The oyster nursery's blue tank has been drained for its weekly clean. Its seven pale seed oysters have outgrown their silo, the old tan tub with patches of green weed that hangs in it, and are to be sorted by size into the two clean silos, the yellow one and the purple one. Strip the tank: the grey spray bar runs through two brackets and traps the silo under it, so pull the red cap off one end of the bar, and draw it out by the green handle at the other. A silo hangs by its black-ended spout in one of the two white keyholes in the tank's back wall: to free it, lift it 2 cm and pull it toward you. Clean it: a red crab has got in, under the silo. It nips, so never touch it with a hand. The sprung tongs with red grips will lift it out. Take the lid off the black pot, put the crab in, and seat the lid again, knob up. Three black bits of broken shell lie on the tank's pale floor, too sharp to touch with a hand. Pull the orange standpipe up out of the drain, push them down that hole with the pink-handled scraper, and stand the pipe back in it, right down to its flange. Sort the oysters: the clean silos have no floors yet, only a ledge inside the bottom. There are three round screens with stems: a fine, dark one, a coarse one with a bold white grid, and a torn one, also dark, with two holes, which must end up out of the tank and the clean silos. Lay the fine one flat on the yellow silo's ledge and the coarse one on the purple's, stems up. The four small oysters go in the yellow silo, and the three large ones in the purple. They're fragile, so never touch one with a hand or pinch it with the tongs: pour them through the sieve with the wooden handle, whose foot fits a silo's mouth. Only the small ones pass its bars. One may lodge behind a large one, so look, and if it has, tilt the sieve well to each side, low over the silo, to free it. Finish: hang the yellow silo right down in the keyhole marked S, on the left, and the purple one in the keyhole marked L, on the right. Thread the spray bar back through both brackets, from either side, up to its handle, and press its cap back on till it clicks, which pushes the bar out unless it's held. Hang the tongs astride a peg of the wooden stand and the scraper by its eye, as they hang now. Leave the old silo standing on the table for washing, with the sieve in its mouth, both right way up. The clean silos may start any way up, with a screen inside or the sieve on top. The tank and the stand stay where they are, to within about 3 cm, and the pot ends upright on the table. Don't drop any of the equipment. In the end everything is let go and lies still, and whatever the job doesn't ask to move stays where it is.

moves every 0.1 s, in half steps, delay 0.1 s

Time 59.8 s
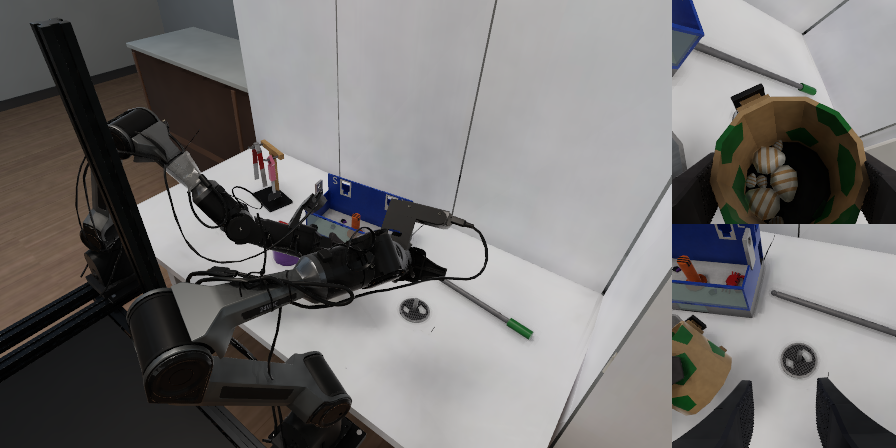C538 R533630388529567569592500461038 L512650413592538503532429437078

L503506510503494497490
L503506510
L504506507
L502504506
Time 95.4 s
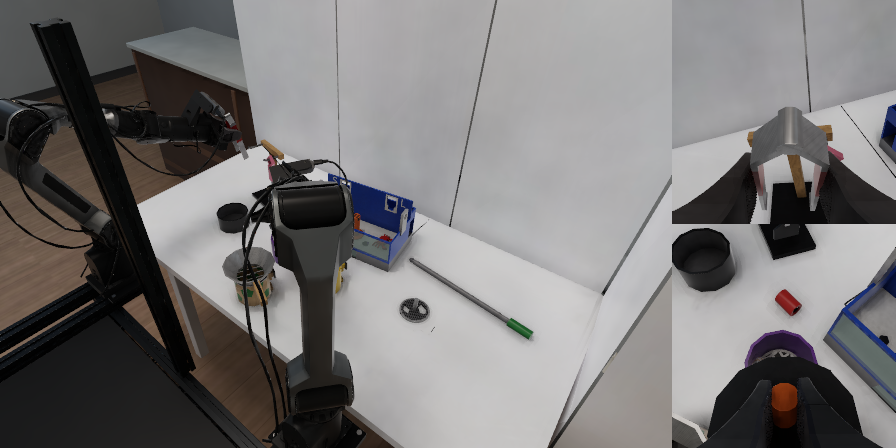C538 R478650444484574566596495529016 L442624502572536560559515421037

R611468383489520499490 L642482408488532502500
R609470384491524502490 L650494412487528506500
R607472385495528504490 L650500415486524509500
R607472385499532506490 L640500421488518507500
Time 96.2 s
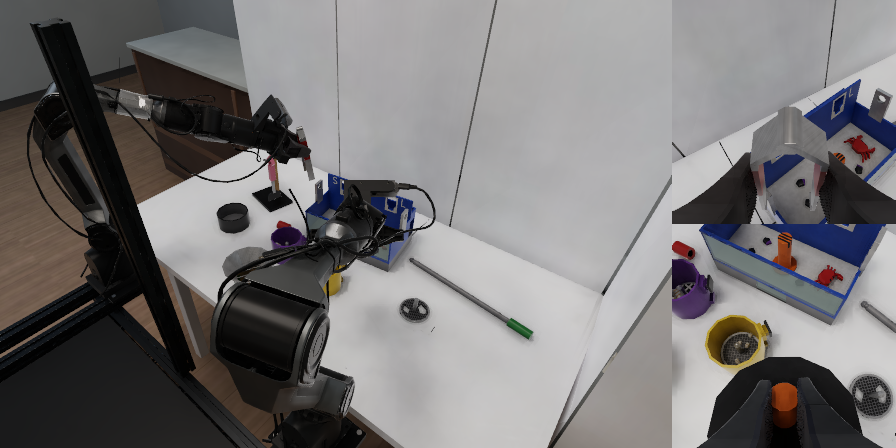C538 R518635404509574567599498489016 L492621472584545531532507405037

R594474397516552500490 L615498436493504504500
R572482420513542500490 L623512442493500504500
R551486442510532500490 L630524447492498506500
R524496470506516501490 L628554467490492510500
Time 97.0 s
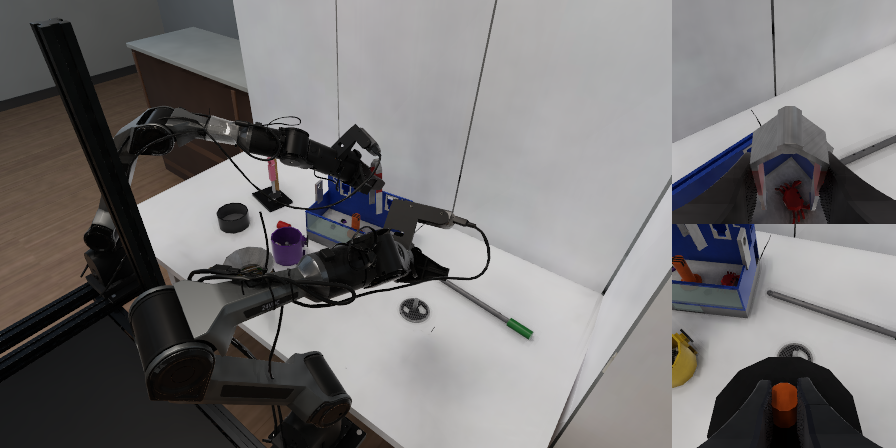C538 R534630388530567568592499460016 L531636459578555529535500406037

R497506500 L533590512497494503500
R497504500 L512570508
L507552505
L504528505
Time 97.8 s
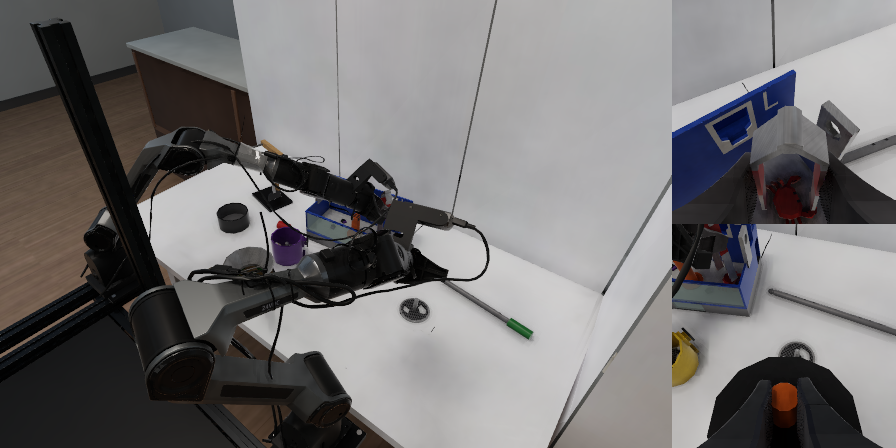C538 R534631388530567568592500460016 L536656460575558531538499408037

L499492506
L501494504
L500494503
L500492503
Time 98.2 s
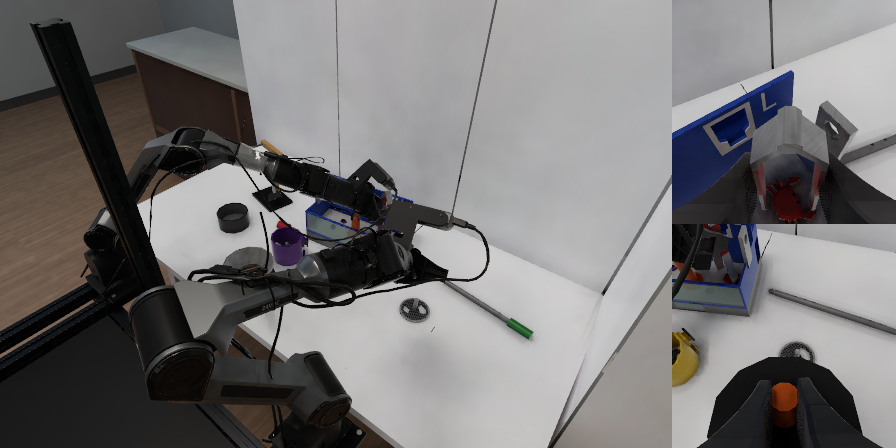C538 R534631388530567568592500460016 L536656460576557530538499407037

L498494501
L500494500
L500494500
hold
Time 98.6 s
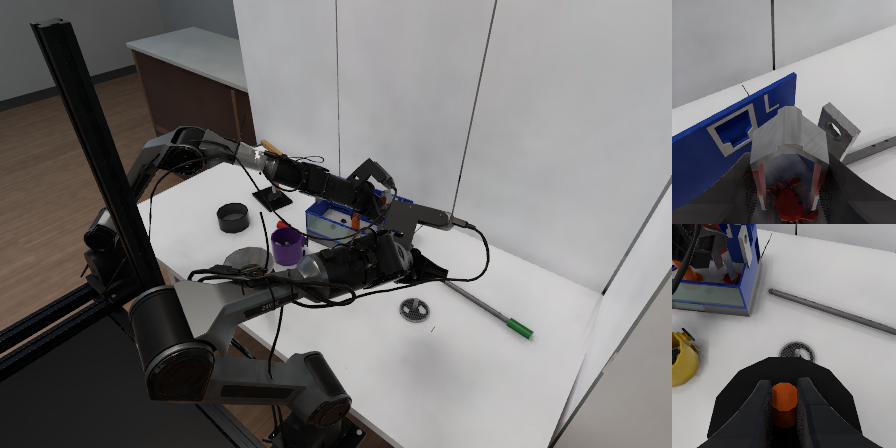C538 R534631388530567568592500460016 L536655461576557531538499407037

hold
hold
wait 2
L502516496501496502500
L502532493503494503500
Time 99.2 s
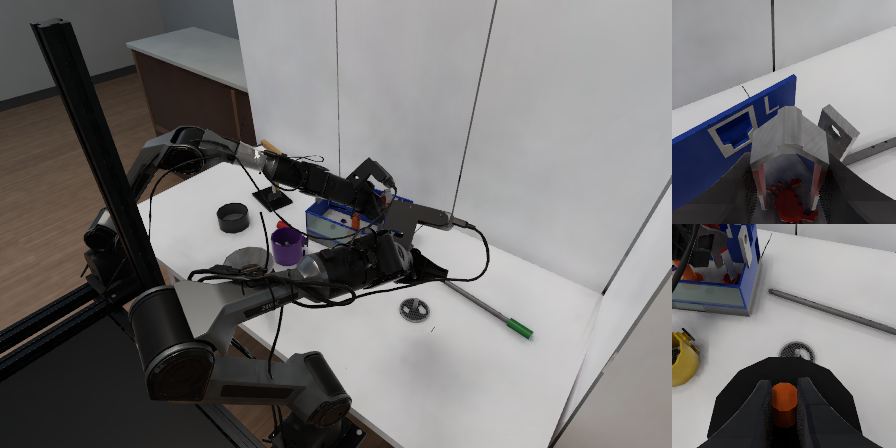C538 R534631388530567568592500460016 L536655461576557531538499408037

L502544496503492503500
L501554494501494504500
L499542496501496504500
L497530500
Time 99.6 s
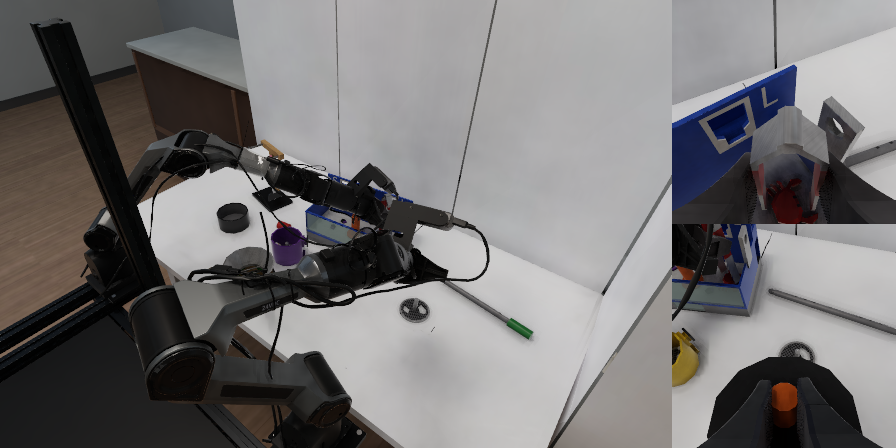C538 R534631388530567568592500460016 L537659461576556533540499409037

L496520498
L497518497
L497518497
L497516497
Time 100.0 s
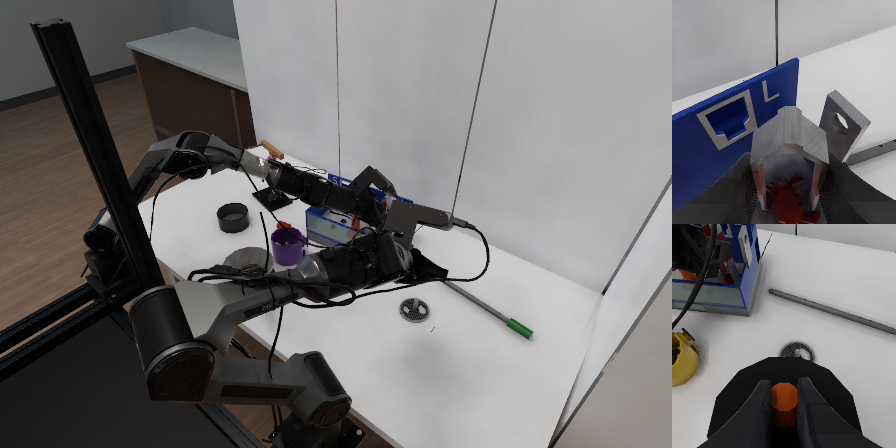C538 R534631388530567568592500460016 L537660461576556533541500409037

L497514497
L497510500
L497506500
hold
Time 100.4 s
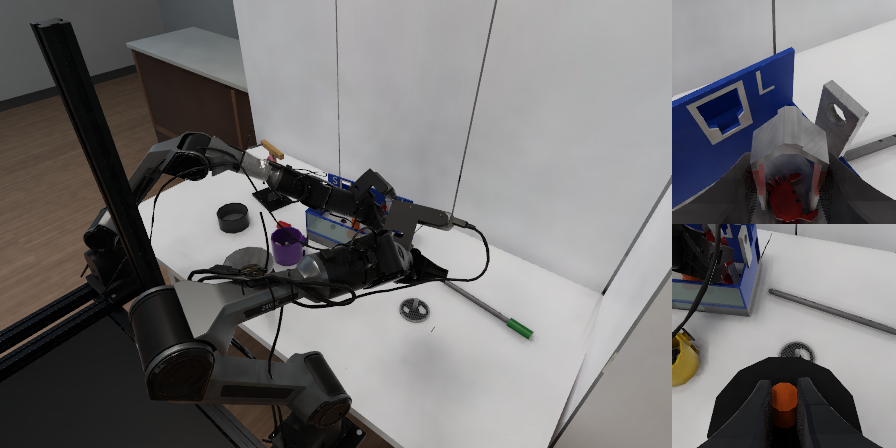C538 R534631388530567568592500460016 L537661460575557533540500408037

hold
hold
hold
L500500500500500500483
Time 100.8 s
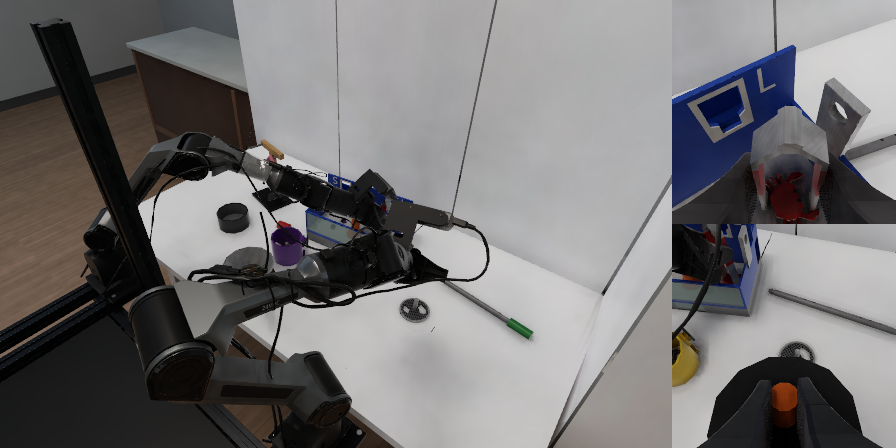C538 R534631388530567568592500460016 L537662460575557533541500409037

L500500500500500500483
L500500500500500500490
L500498500500500500492
L500498500500500500491
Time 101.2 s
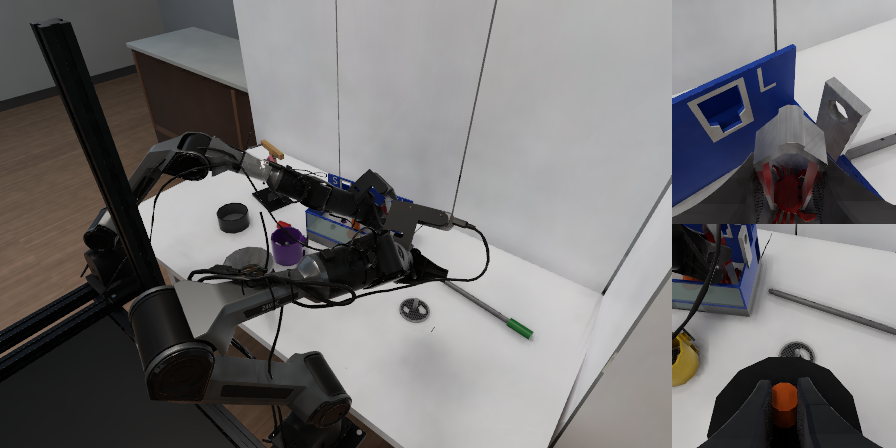C538 R534631388530567568592500460016 L537662460575557533541500409030

L500500500500500500491
L500468500
L500438500
L494400505
L491366508
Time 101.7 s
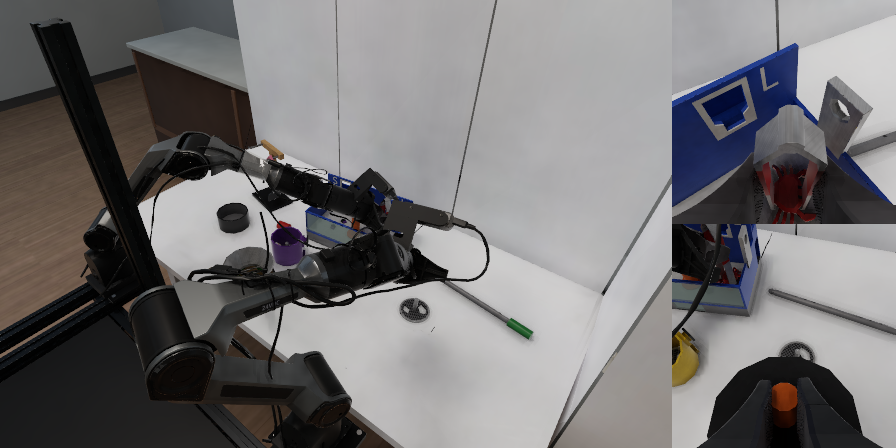C538 R534631388530567568592500460016 L536660460573559534541502409030

L451372520492508496490
L413392530486516499490
L377426542485516497490
L362446549486512493490
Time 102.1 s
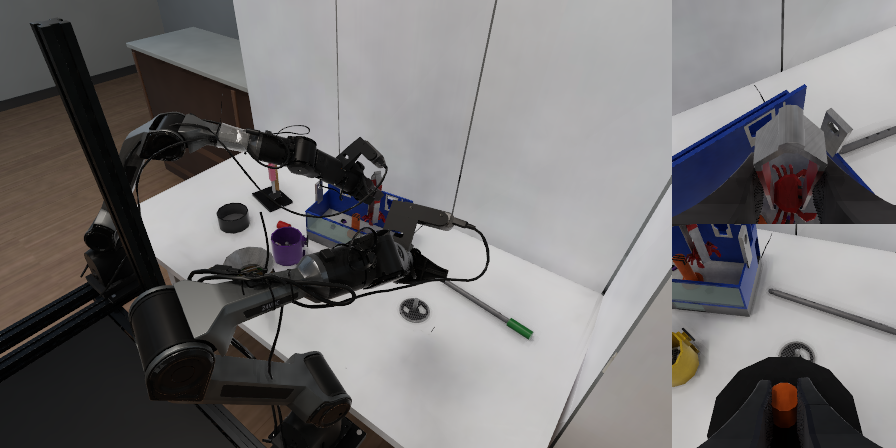C538 R534631388530567568592500460016 L526642462573562528537498407030

L356470549491504489490
L355482547495496488490
L356498549498490488490
L356510552500484490490
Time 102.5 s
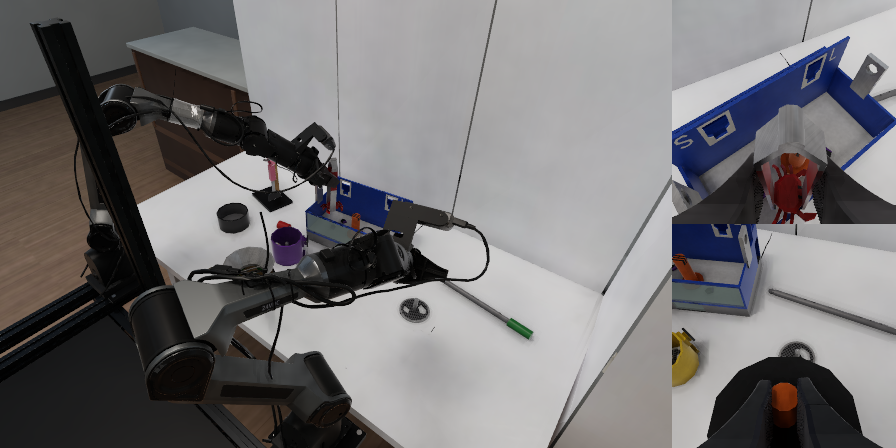C538 R534631388530567568592500460016 L497641471573564524536493407030

L357518553502480490490
L357520553502478490490
L360518553505474491490
L362518552508472491490
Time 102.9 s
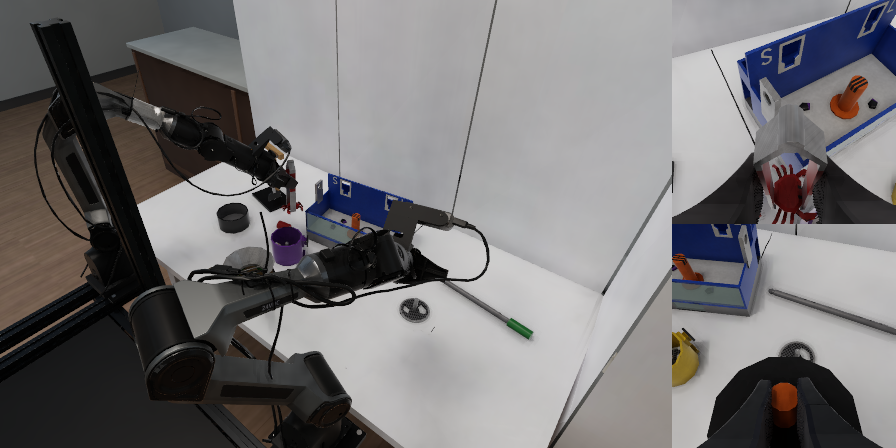C538 R534631388530567568592500460016 L471647478570564532547492412030

L364518552511468491490
L364520552514466491490
L368518554515462493490
L371518555516460494490
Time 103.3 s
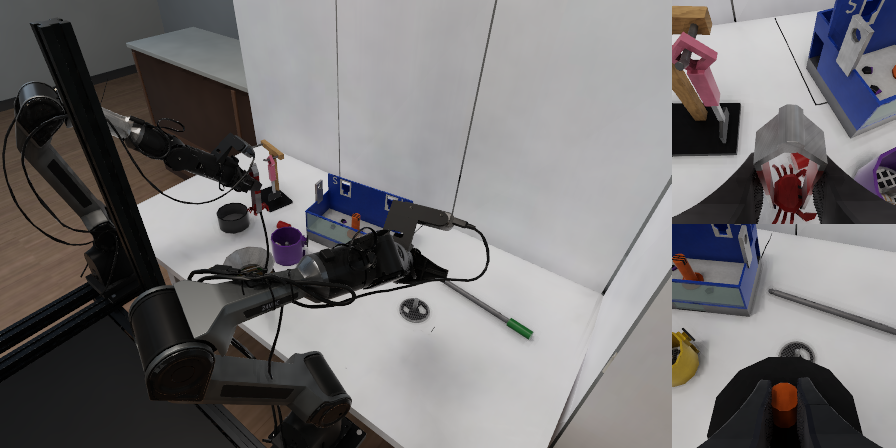C538 R534631388530567568592500460016 L447653485563563545561496421030

L399508547515466496490
L424502540513472497490
L459492529510482497490
L481488521509490495490
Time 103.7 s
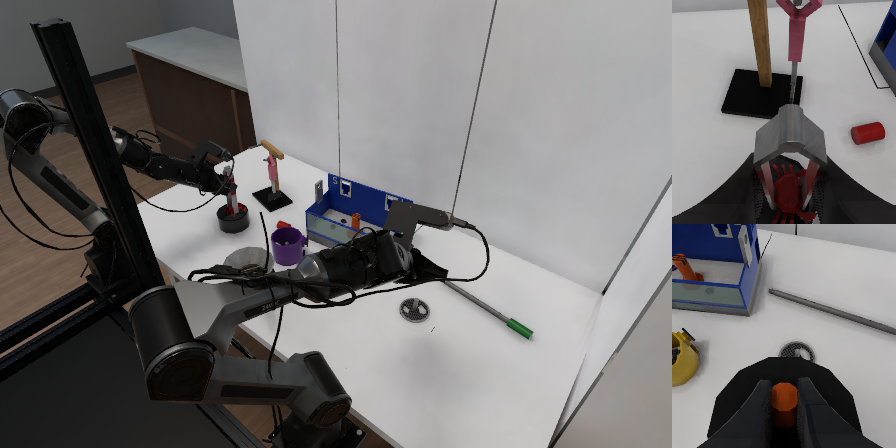C538 R534631388530567568592500460016 L434657489556562556571499430030

L494486515509494495490
L497484513506494495490
L499486511506496495490
L499486511506496495490
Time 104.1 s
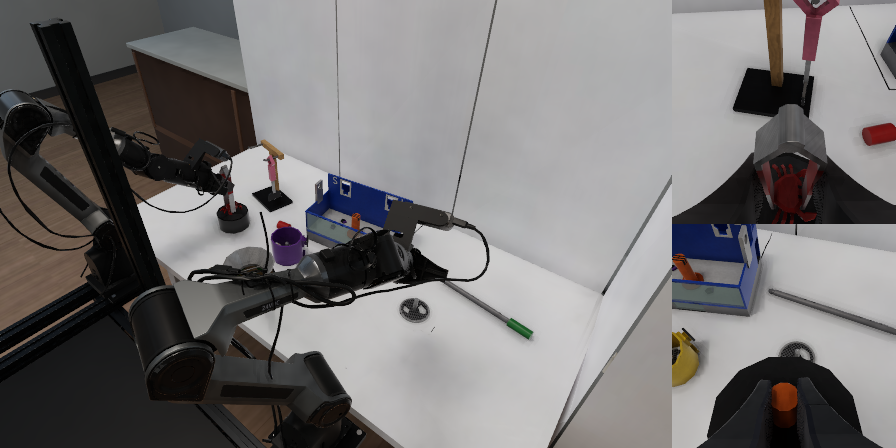C538 R534631388530567568592500460016 L432656490554561558573500432030

L500488510505498496490
L499492506
L500496503
hold
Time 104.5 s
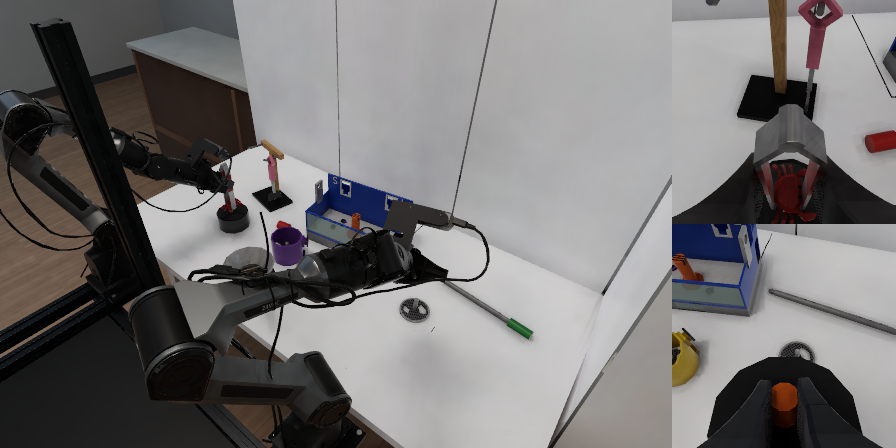C538 R534631388530567568592500460016 L433655491555559560574500432030

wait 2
L500520500
L499540498
L496560495
L494572492
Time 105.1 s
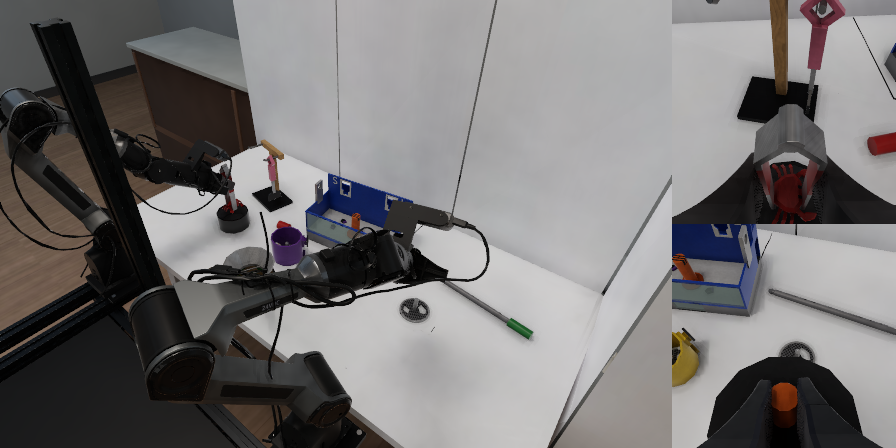C538 R534631388530567568592500460016 L432659491555558560574500433030

L495562494
L498548494
L499530496
L499518496
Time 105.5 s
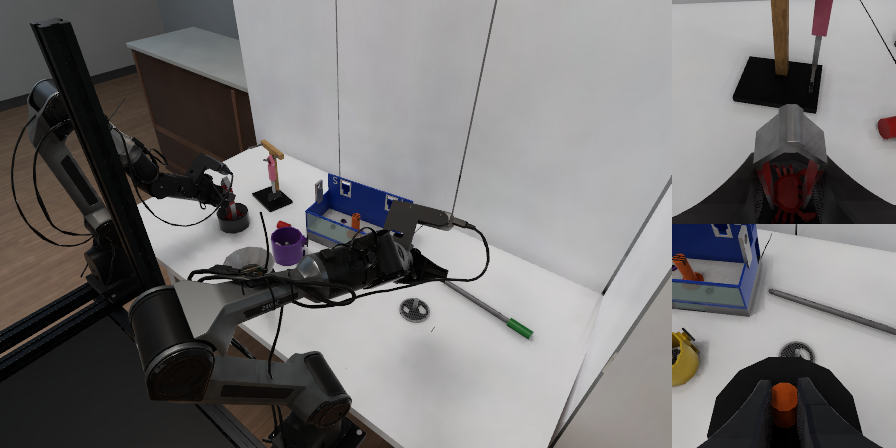C538 R534631388530567568592500460016 L432666491555558561574500433030

L499512496
L498512494
L498512494
L498512494
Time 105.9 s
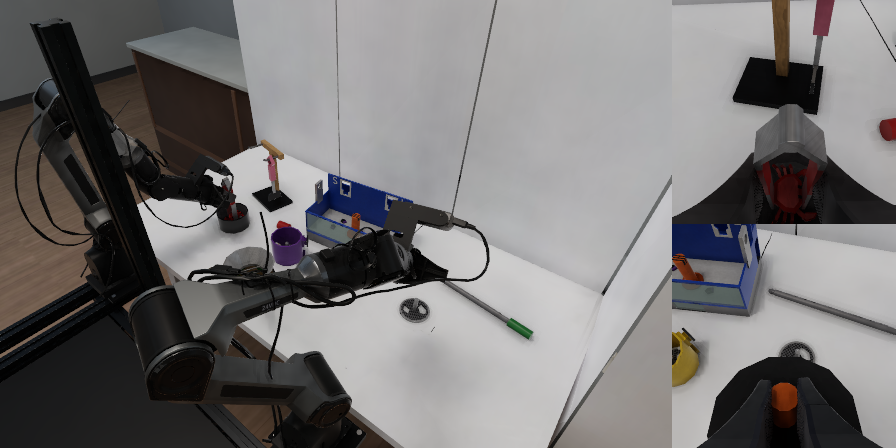C538 R534631388530567568592500460016 L432667491555557561574500433030

L498510494
L497508497
L499504498
hold
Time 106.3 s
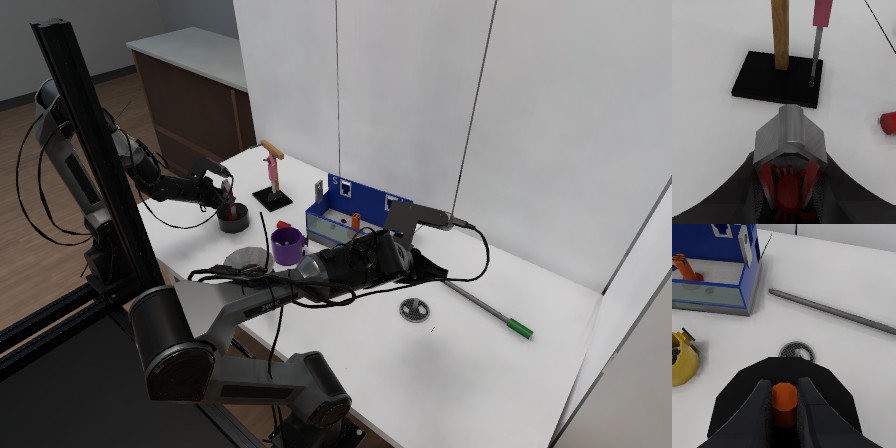C538 R534631388530567568592500460016 L432668491555558560574500432030

hold
hold
L500500500500500497514
L500500500500500497507
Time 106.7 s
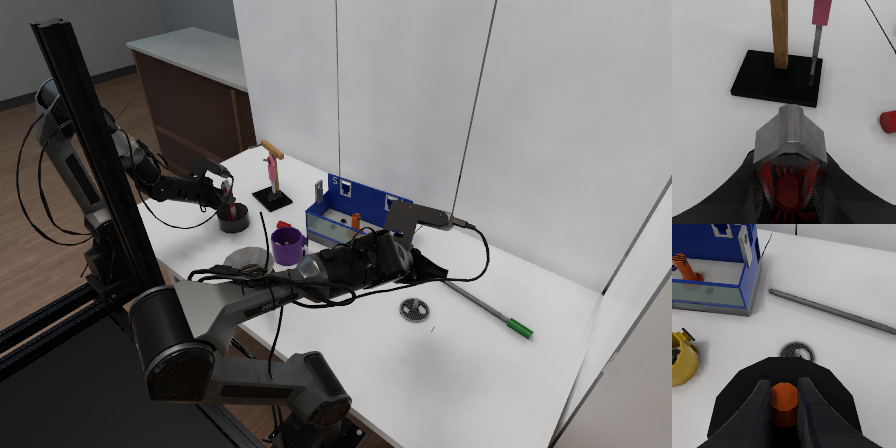C538 R534631388530567568592500460016 L432668491555558560574500432031

hold
hold
hold
hold
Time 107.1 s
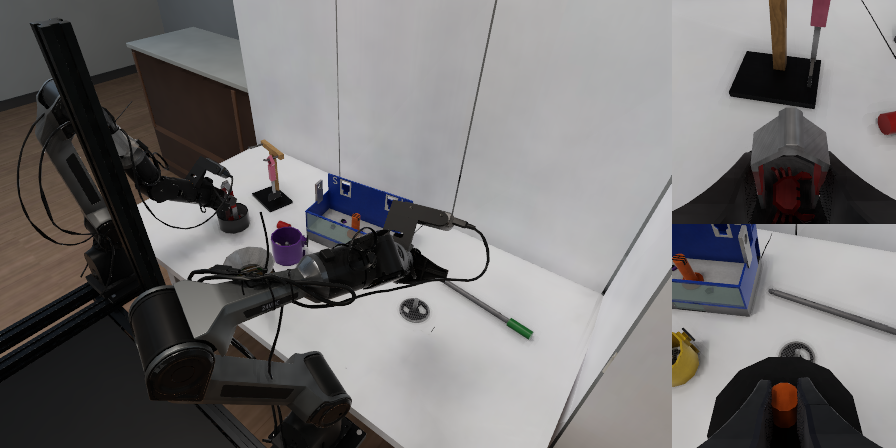C538 R534631388530567568592500460016 L432668491555558560574500432038

hold
R477510522496486501490 L500470500
R453518544490472500490 L502440499
R423528574487456497490 L510420518503502500500
R412534591486450496490 L518416537506502501500
R405536605486450493490 L534430578510508497500
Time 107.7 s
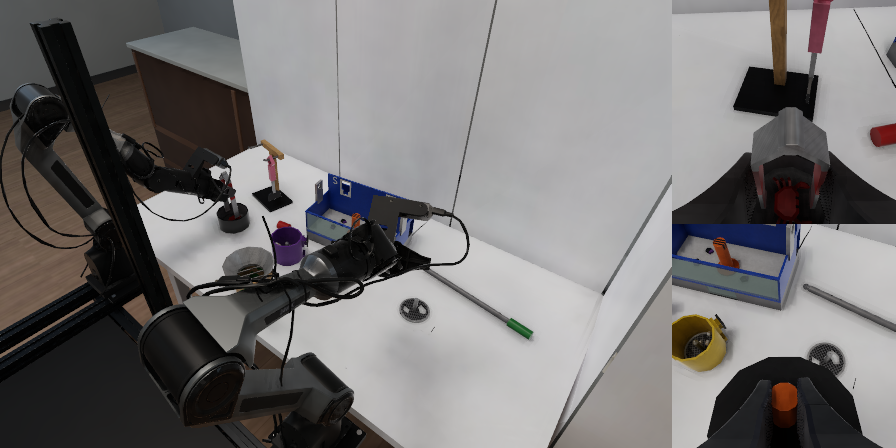C538 R521635397513572569598499482016 L433658493556557561574500432038

R403532609490452490490 L548442608513514494500
R402528614497458490490 L544476625506522498500
R402528617501462489490 L535502627498528501500
R401530618505468491490 L515520597491526505500
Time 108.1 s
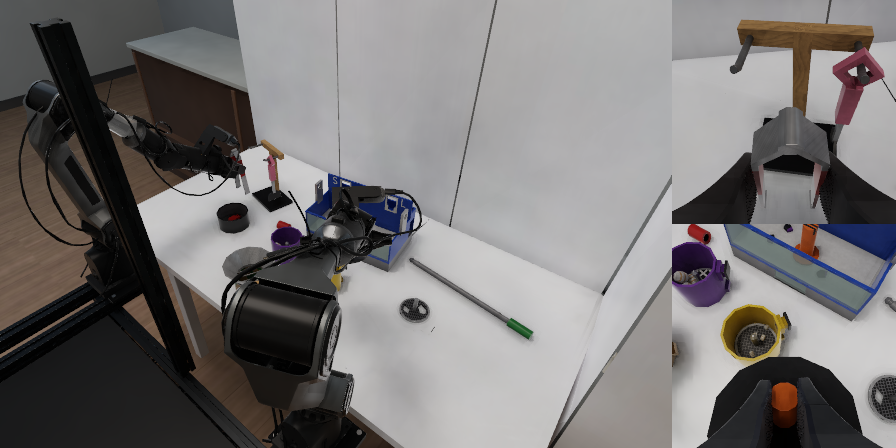C538 R506642411498577564600498506016 L438653510561553559569502428038

R399526620509472492490 L502526566488520507500
R401524616513476497490 L497516534494512505500
R403522612514478499490 L498502517498506501500
R403520609518480500490 L502492509
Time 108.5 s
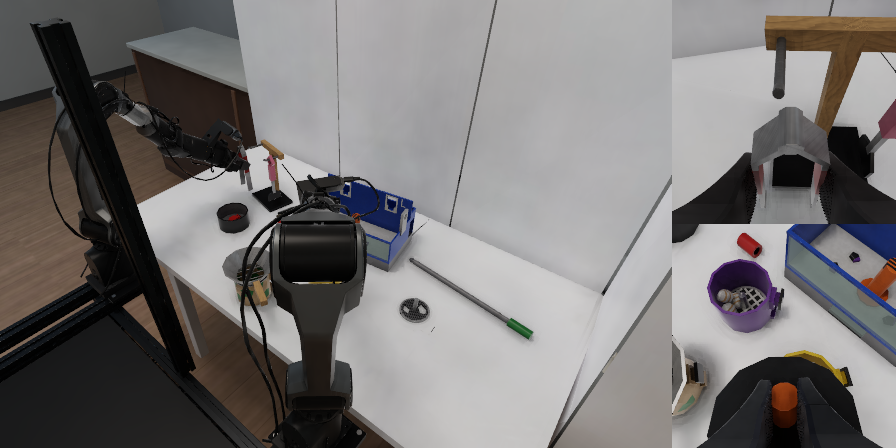C538 R489650429490577563598495522016 L438658520564559549561499421038

R403520609520484502490 L504488507
R403520609523486502490 L503488510
R403520609524488504490 L503488510
R394522616528486508490 L502492509
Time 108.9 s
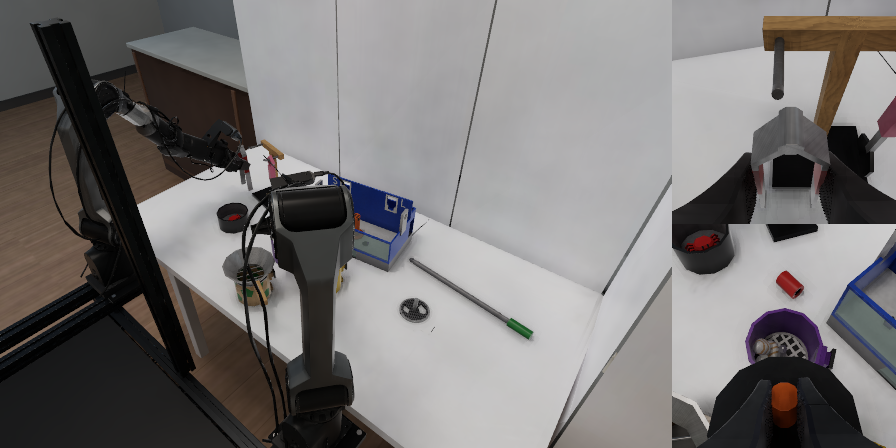C538 R474656444483573566595494530016 L439658520565558549560499420038

R383526622530486511490 L501496504
R376526629536488515490
R373526629537488516490
R376522623539488519490
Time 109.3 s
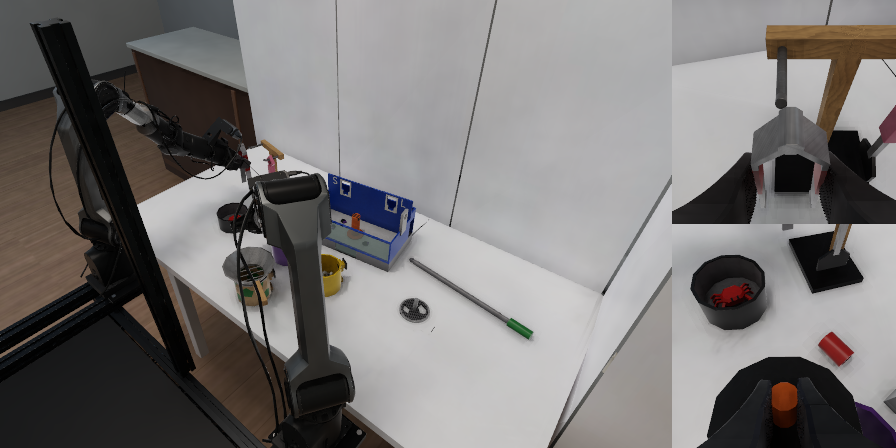C538 R453666466474561575593496536016 L439657521565558549560500420038

R382518618539490522490
R409508591532492520490
R431498567527494517490
R459486539519496510490
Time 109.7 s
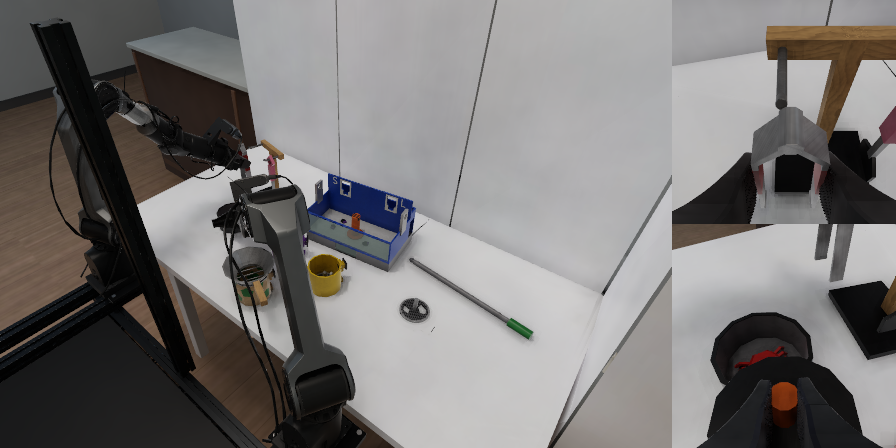C538 R439673481466547581592500538016 L439657521565558549560500420038

R477478522515496506490
R486476511513496503490
R489476509510496502490
R489478509508496501490
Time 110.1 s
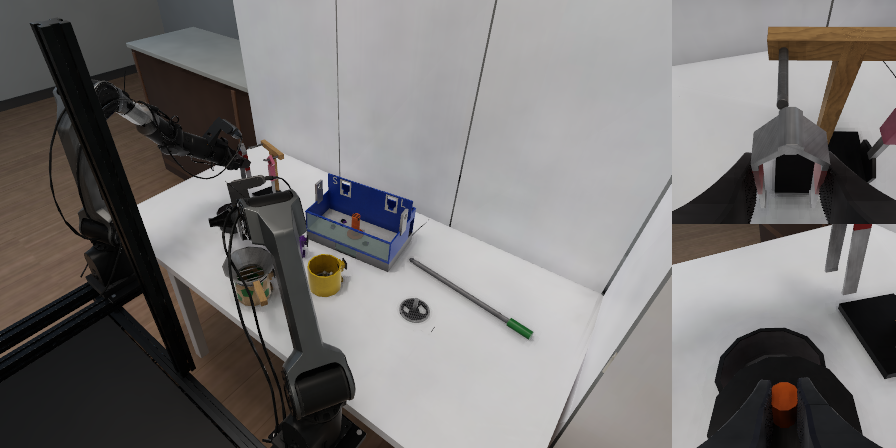C538 R437673483465544583592500539016 L439657521565558549561500420038

R491480508508498501490
R492482506507498502490
R495488504
R496494501
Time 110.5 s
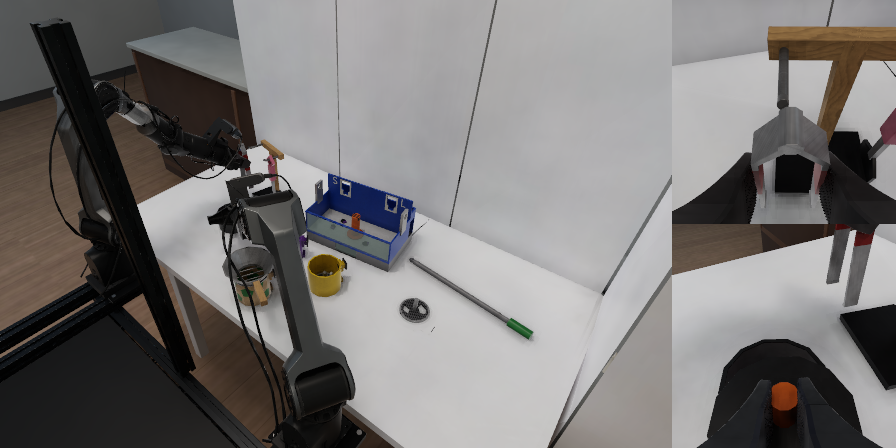C538 R436671484464541584592500540016 L439657521565558549561500420038

hold
hold
hold
R493502511 L508500506
R488504520 L519500513
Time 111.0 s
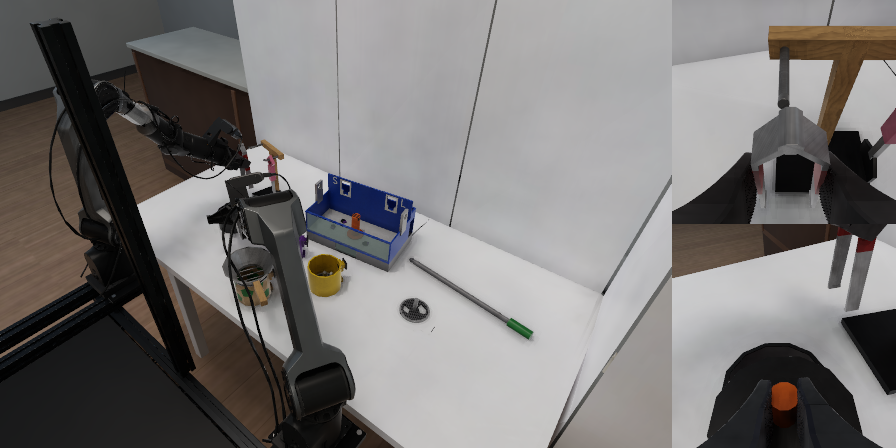C538 R436670484463541584592500540016 L439657521565558549561500421038

R483506527 L525500521498502501500
R480512527 L528500521
R482518525 L529500520
R484520524 L530504517
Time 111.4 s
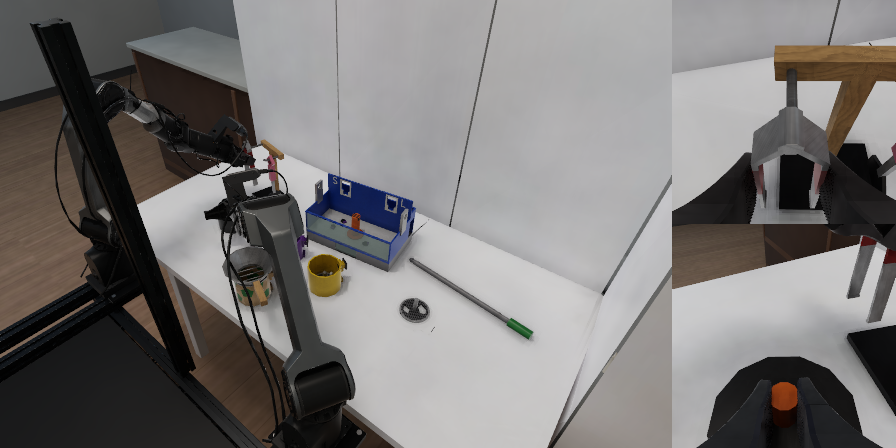C538 R432670489463539584591500541016 L442657525565558550561500421038

R490524516 L528506515
R495526509 L527506514
R498528501 L520510509
R500528500 L514512504
